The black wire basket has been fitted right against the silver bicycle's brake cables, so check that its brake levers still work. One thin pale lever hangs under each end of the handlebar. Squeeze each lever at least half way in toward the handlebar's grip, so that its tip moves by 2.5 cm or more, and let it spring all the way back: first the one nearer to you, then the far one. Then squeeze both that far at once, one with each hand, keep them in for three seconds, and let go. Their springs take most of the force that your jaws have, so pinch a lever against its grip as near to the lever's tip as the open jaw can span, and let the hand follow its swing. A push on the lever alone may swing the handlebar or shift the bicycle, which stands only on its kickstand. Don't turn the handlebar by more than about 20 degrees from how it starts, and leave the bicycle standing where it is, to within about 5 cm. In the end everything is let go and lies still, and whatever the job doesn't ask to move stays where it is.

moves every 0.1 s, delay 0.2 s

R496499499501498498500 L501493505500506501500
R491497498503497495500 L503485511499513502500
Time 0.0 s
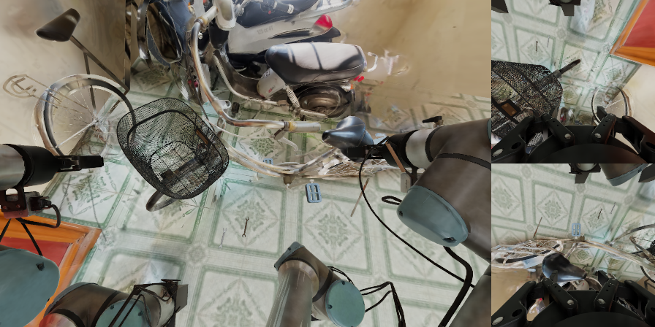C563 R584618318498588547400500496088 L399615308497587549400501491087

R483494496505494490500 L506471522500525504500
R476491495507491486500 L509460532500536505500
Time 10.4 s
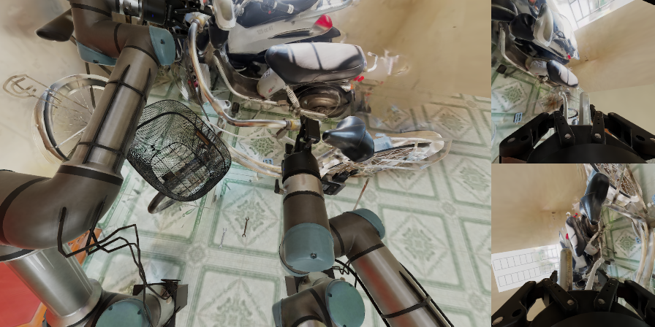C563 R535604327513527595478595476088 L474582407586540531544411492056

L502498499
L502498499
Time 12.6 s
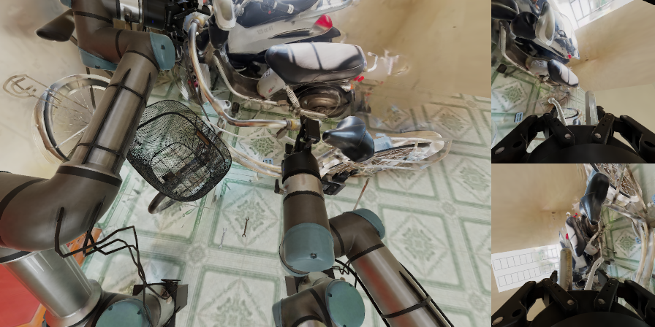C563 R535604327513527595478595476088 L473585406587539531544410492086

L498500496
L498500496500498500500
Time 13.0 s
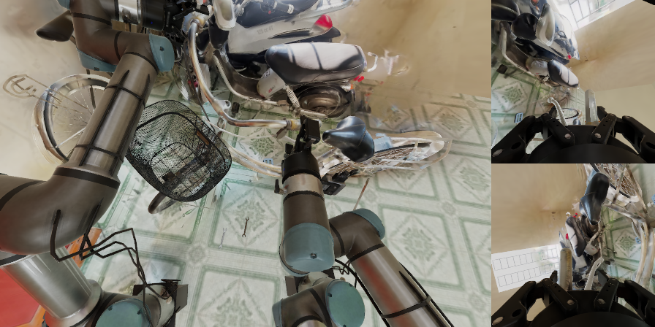C563 R535604327513527595479595476088 L473585405587539531544410492088

hold
hold
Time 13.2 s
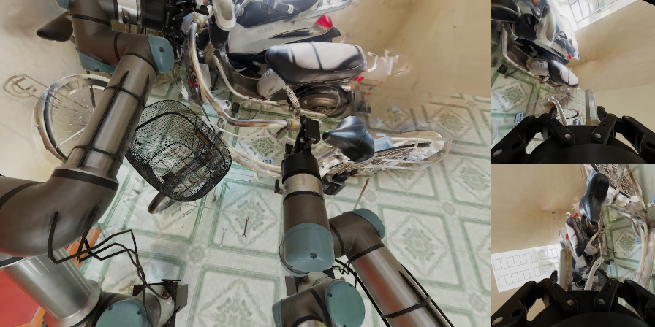C563 R535604327513527595479595476088 L472585405586539532544410492088

hold
hold
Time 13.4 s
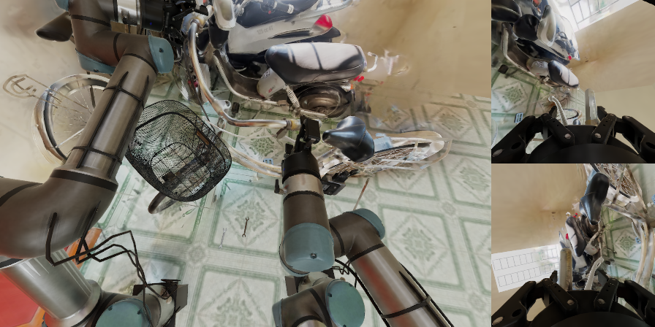C563 R535604327513527595479595476088 L472585405586539533544410492088

hold
hold
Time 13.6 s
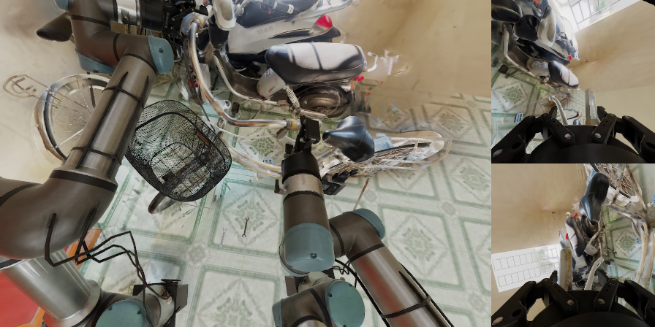C563 R535604327513527595479595476088 L472585405586539533544410493088

R502501503 L502500502
R503501505501499500500 L503501503
R505502507 L504501504
R505502508 L505503506
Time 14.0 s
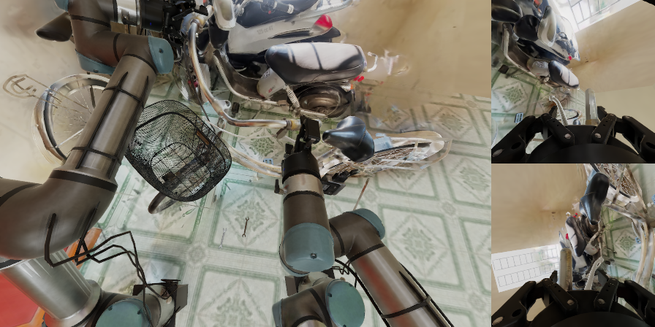C563 R535604327513527595478595476088 L472584405586539533544410492088

R505503508501498500500 L505503506
R504502506 L504503505
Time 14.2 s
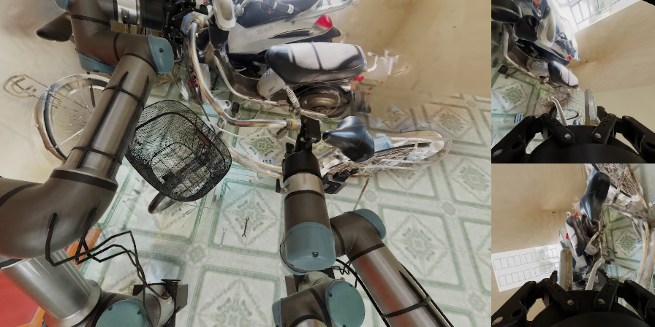C563 R535604328513527595479595476088 L472584405586539533544410492088

R503501504 L503502504
R503500502 L502500503
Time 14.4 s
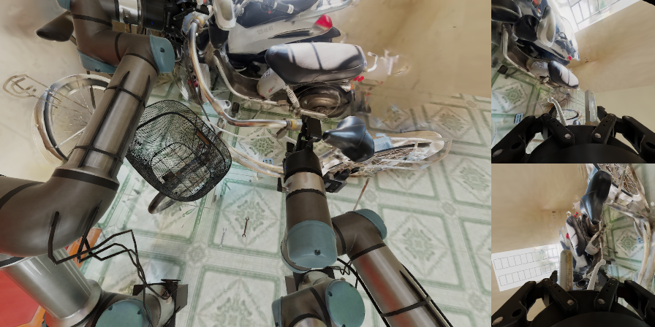C563 R536604329512526596479595477088 L473585406586539533544410492088

R503496500500500500488 L501497501500500500489
R502493498500500500488 L500493500500500500489
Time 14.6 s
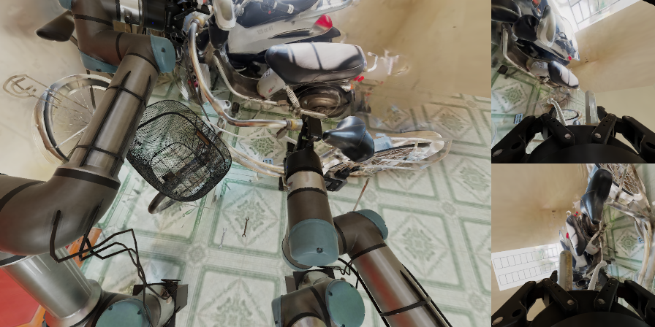C563 R536604330512526596479595476088 L473585406586539533544410492088

R503490498500500500478 L501491499500500500479
R503487498500500500479 L501489498500500500479
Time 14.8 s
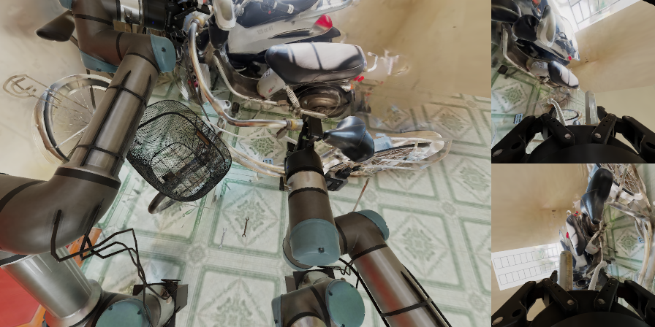C563 R536604330511526596479595476088 L473585406586539533544410493088

R502488498500500500460 L502489498500500500460
R502488499501500500460 L502489498501500500460
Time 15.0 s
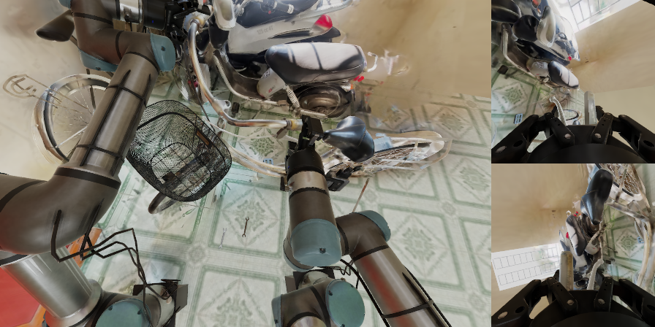C563 R537604329511527596479595476077 L473584406586539533544410493079

R501492500500500500460 L502491498501500500460
R501493500501500500460 L502493498501500500460
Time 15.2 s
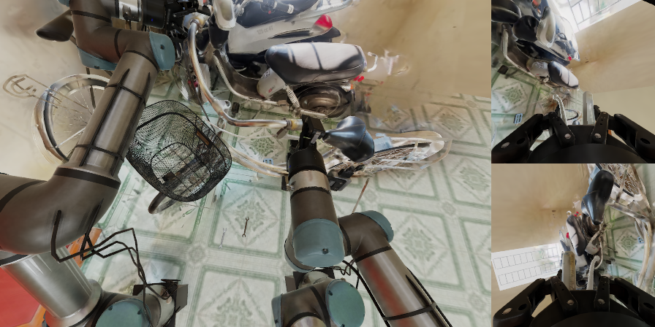C563 R537603329511527596479595476067 L473583406586539533544410493069

R501497500500500500460 L502496499500500500460
R500497500500500500460 L502498499500501500460
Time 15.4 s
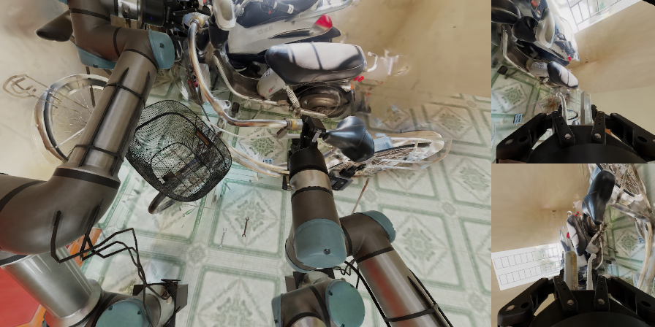C563 R537602329511527596479595476059 L473582406586539533544410493060

R500497500500500500460 L502498499500501500460
R500497500 L502498499500501500460
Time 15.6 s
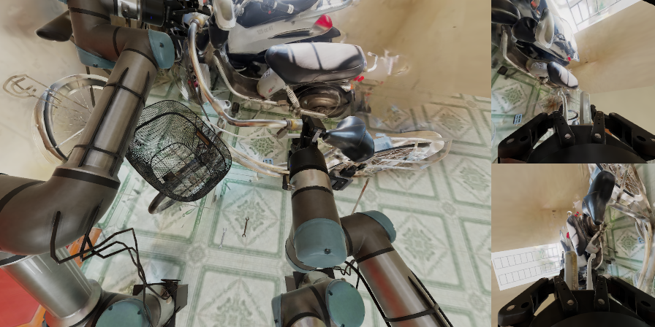C563 R537602329511527596479595476059 L473582406586539533544411493058

R500497500 L502498499
R500497500 L502498499
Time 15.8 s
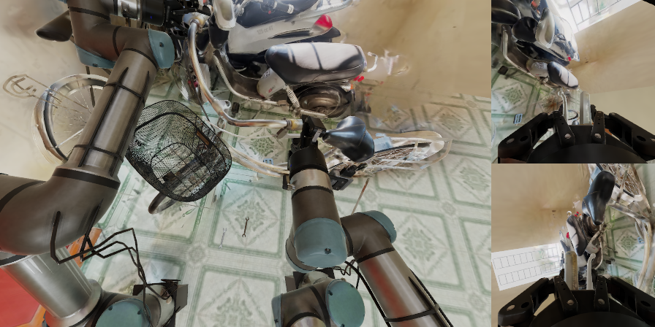C563 R537601329511527596479595475058 L473582406586540533544411493058

R500497500 L502498499
R500498500 L502498499
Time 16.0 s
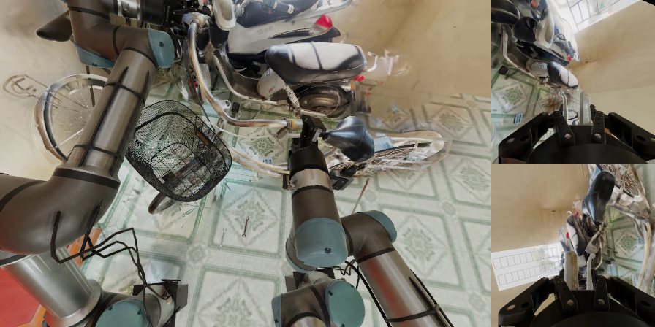C563 R537601329511527595479595475058 L473581406586540533544411493057

R500498500 L502498499
R500498500 L502498499
R500498500 L502498499
R500498500 L502498499
R500498500 L502498499
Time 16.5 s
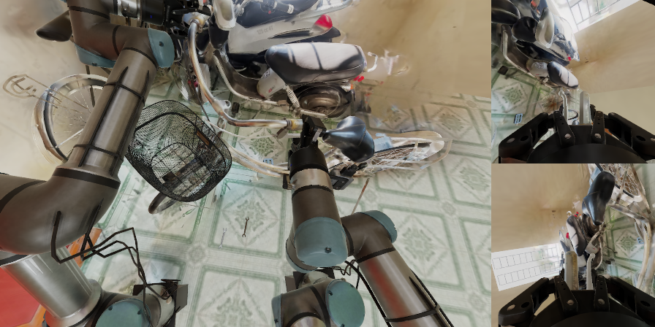C563 R537601329511528595479595475058 L473581406586540533544411493057

R500498500 L502498499
R500498500 L502498499
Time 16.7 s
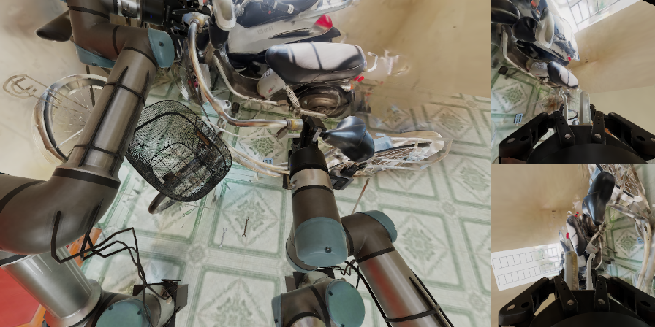C563 R537601329511528595479595475058 L473581406586540533544411493057

R500498500 L502498499
R499498499 L502498499
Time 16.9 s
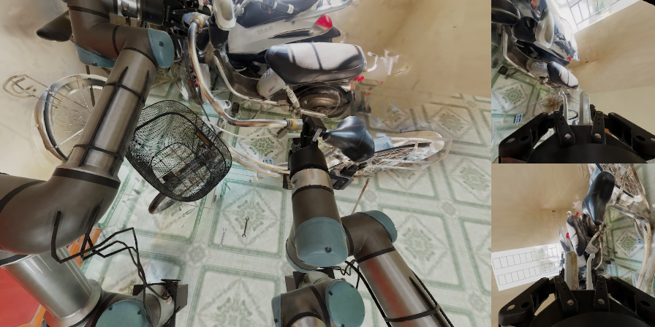C563 R537601329511528595479595475058 L473581406586540533544411493057

R499498499 L502499499
R499498499 L502499499
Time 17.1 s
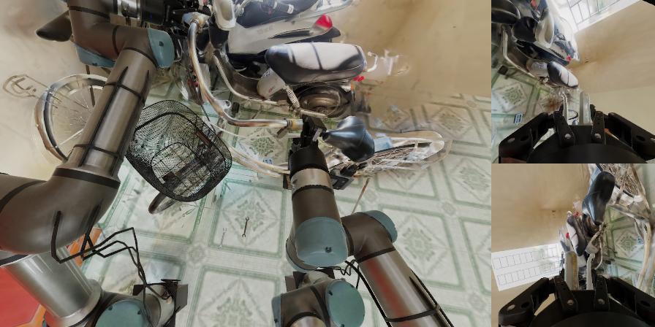C563 R537601329511528595479595475058 L473581406586540533544411493057

R500498499 L502499499
R500498499 L502499499
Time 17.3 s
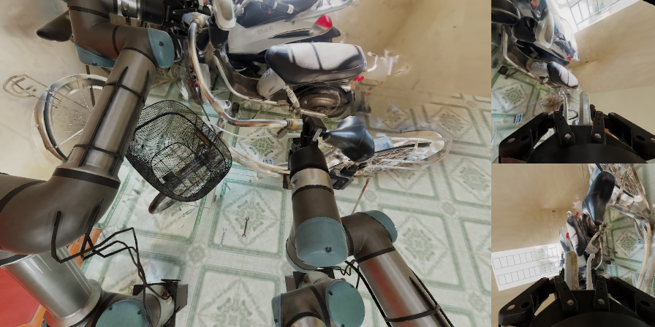C563 R537601329511528595479595475058 L473581406586540533544411493057

R500498500 L502499499
R500498500 L502498499
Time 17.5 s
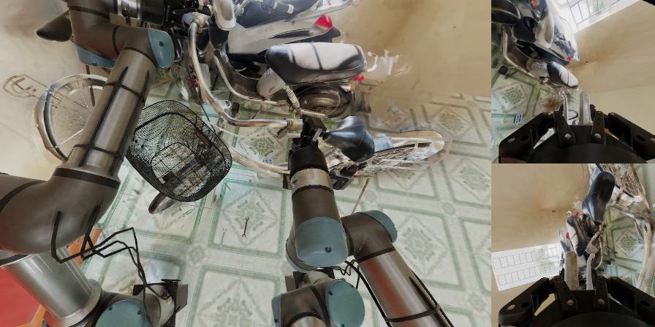C563 R537601329512528595479595475058 L473581406586540533544411493057

R499498500 L502498499
R499498499 L502499499
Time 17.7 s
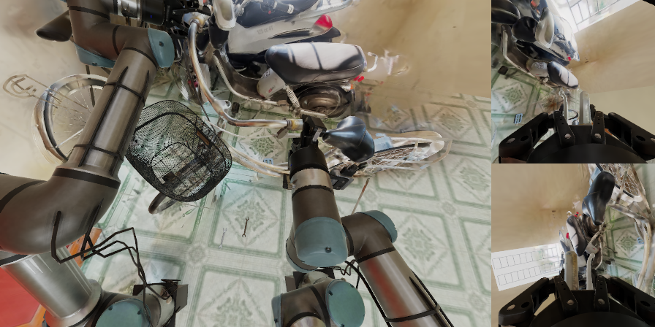C563 R537601329511528595479595475058 L473581406586540533544411493057

R499498499 L502499499
R499498499 L502499499
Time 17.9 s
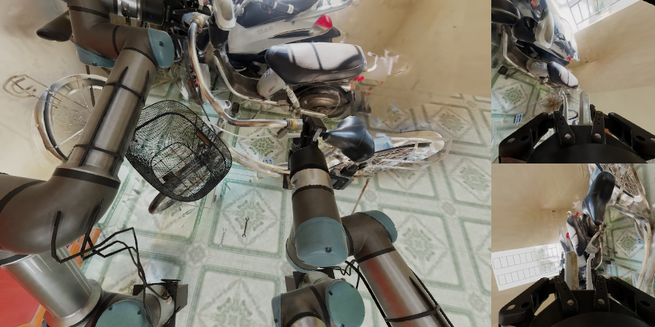C563 R537601329511528595479595475057 L473581406586540533544411493057

R499498500 L502499499
R500498500 L502499499
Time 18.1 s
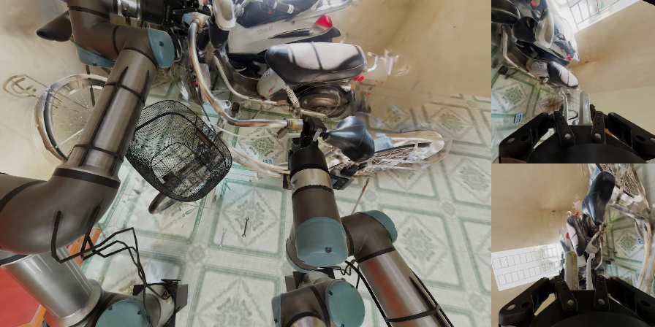C563 R537601329511528595479595475057 L473581406586540533544411493056

R500498500 L502499499
R500498500 L502499499
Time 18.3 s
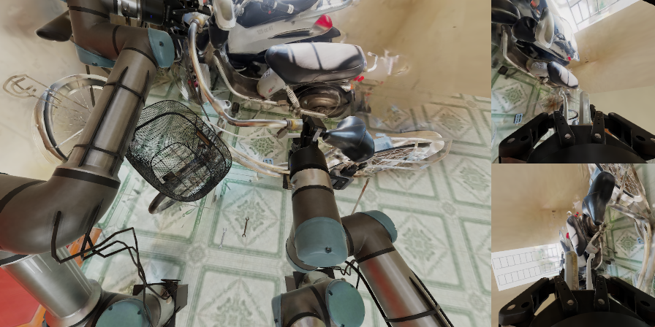C563 R537601329512528595479595475057 L473581406586540533544411493056

R499498500 L502499499
R499498500 L502499499
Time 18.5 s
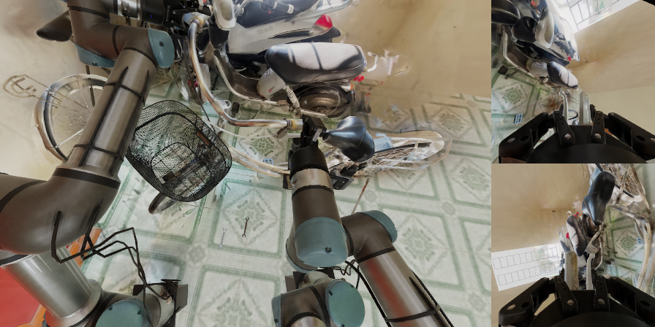C563 R537601329512528595479595475057 L473581406586540533544411493056

R499498500 L502499499
R499498500 L502499499
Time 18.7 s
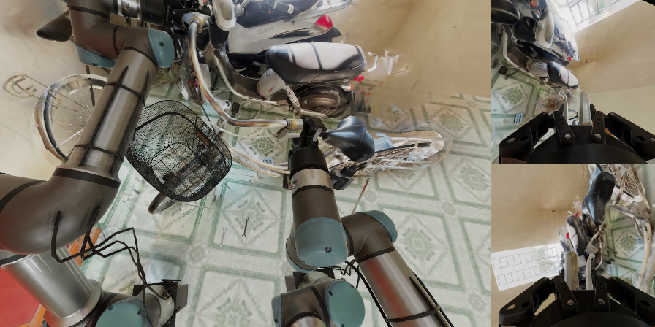C563 R537601329511528595479595475057 L473581406586540533544411493056

R499498500 L502499499
R499498500 L502499499
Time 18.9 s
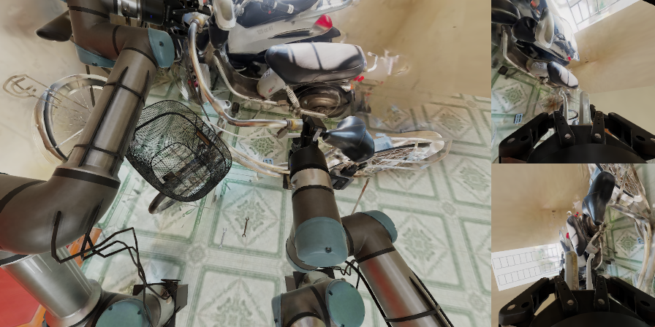C563 R537601329512528595479595475057 L473581406586540533544411493056

R499498500 L502499499
R499498500 L502499499
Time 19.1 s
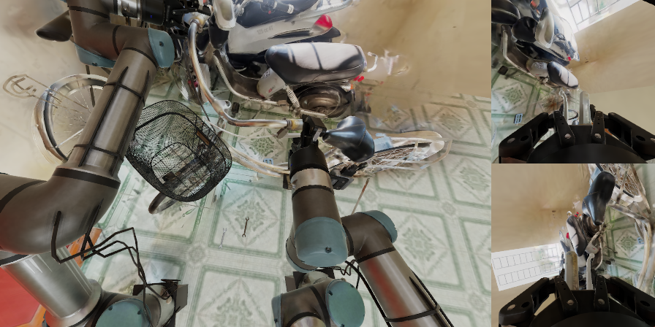C563 R537601329512527595479595475057 L473581406586540533544411493056

R499498500 L502499499
R499498500 L502499499
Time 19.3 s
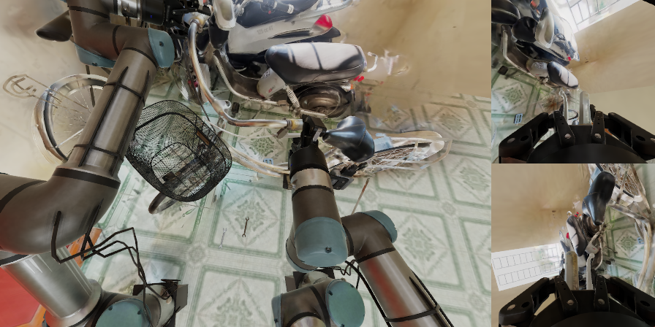C563 R537601329512527595479595475057 L473581406586540533544411493056

R499500499501500501514 L500501499500500500514
R499502499 L499504499
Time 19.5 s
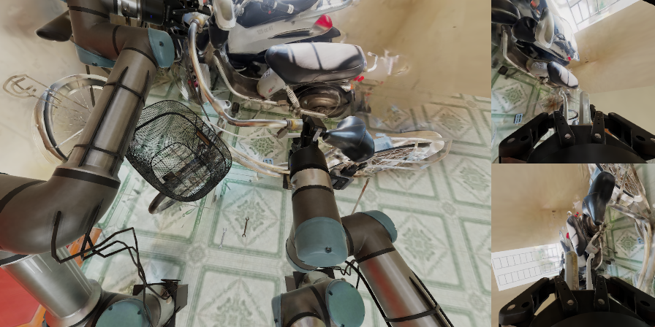C563 R537601329512527595479595475057 L473581406586540533544411493056

R498504498501500501508 L498506499500500500508
R497506497501500500508 L497508500500500500508
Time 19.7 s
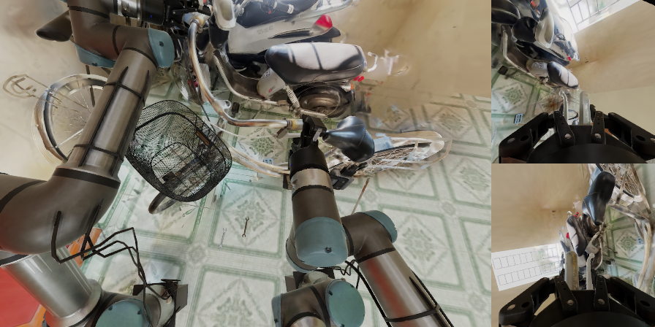C563 R537601329512527595479595475057 L473581406586540533544411492056

R498509497501500500513 L496510500500500500518
R499511497 L495507501
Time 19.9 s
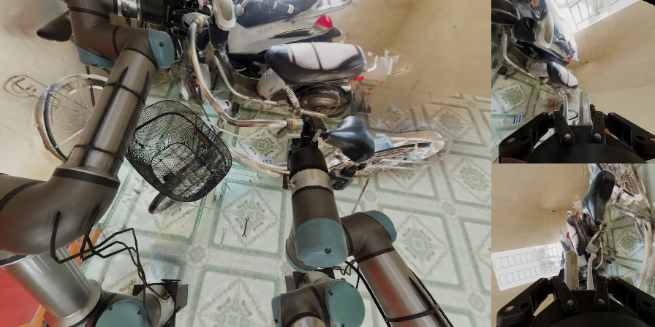C563 R537601329511527596479595476066 L473582406586540533544411493063

R496509500500499500522 L494507497500500500520
R495508501500499500523 L494508495500499500523
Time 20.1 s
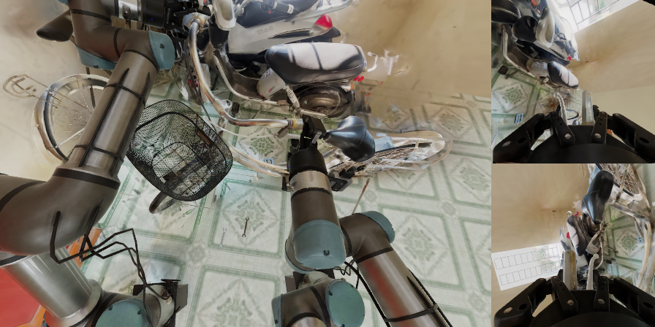C563 R537602329511526596479595477066 L473583406586540533544411492066

R495505497499499499514 L490502492500499500517
R495502491499499499514 L487498490500499500513
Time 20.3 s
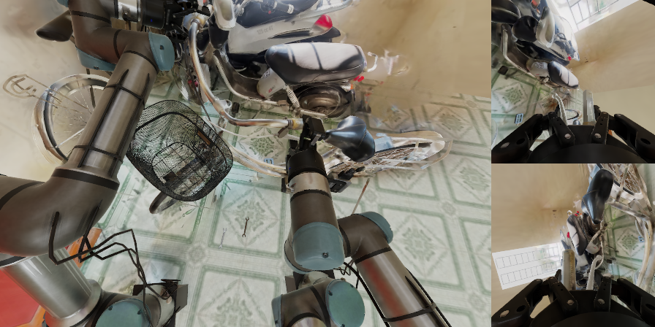C563 R536602328511526596478595477074 L473583405586539533544411492073

R494499479 L478491487500499500505
R494496468 L469487485
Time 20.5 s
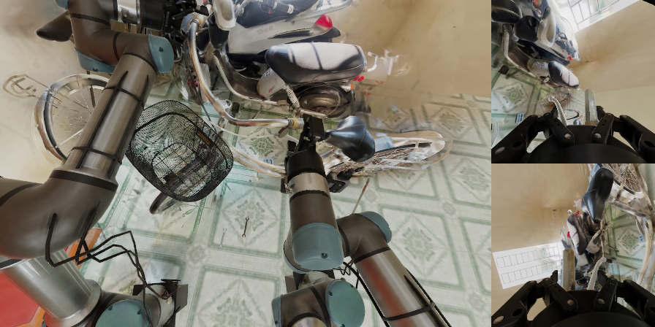C563 R536602328510525596479595478087 L472584404586540533544411492085

R494494457 L460484482
R494492450 L454481481
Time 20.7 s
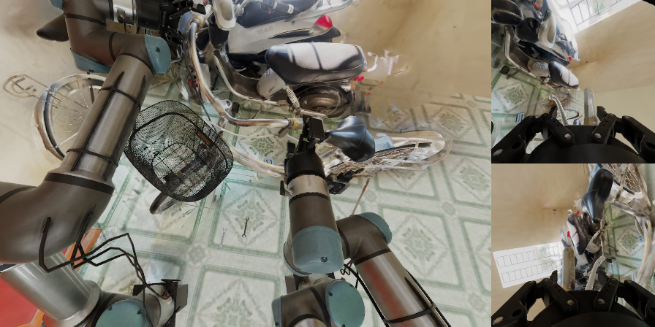C563 R535602326510525596479595477088 L470583403586539534544411492088

R495493452 L456481482
R496494456 L460483484
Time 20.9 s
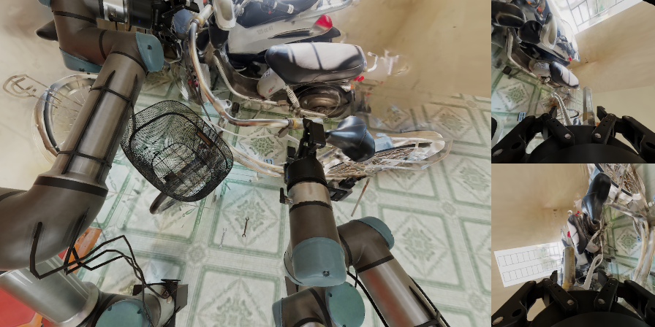C563 R534600322510525596479595477088 L465581401585539534544411492088

R497498469 L471488488
R498500480 L481491492
